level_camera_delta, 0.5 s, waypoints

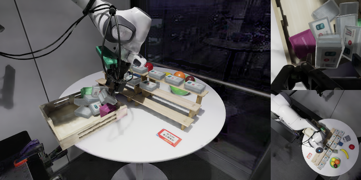R -119 333 603, -43 90 4, -43 -25 87, 69. Camera 453, -1 49 87, 100 1 0

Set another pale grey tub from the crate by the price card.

R492535505500500498501
